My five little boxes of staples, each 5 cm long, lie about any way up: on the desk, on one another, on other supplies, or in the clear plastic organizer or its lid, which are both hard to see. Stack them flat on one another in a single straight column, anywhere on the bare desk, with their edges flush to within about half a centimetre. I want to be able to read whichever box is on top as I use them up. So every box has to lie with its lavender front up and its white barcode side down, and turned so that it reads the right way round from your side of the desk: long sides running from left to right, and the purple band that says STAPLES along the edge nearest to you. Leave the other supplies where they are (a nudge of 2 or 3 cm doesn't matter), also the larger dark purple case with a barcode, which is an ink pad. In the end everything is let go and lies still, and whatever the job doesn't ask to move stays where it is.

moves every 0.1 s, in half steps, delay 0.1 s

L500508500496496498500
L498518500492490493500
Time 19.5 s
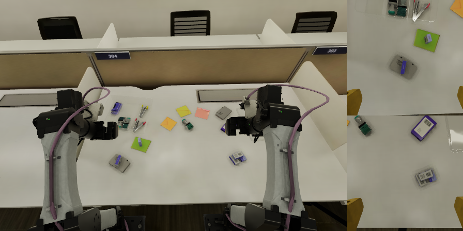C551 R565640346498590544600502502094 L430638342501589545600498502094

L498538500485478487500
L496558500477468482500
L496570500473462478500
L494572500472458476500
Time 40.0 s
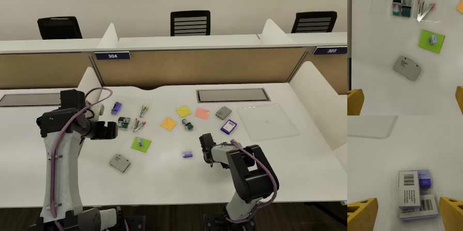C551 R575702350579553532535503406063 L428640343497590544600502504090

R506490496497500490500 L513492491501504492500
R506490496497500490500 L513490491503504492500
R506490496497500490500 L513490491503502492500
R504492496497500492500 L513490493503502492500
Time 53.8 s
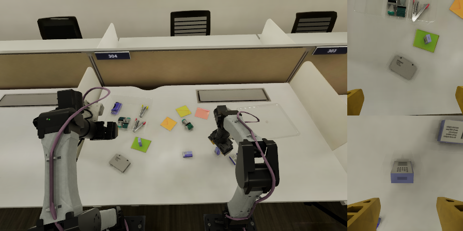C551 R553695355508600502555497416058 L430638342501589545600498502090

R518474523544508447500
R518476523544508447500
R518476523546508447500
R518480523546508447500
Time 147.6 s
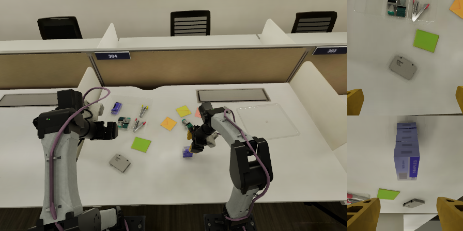C551 R516686356451587496507500400058 L430638342501589545600498502091

hold
hold
hold
hold
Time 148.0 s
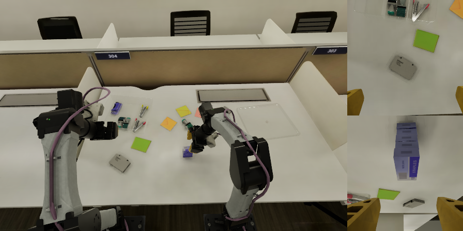C551 R516686356451587496507500400058 L430638342501589545600498502091

hold
hold
hold
hold
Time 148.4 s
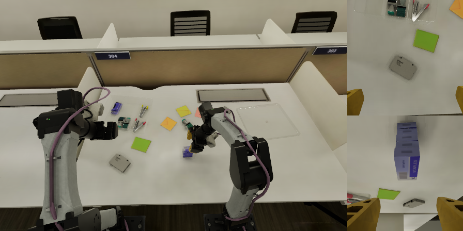C551 R516686356451587496507500400058 L430638342501589545600498502091

hold
hold
hold
hold
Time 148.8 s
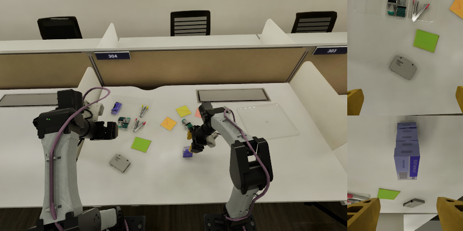C551 R516686356451587496507500400058 L430638342501589545600498502091

done
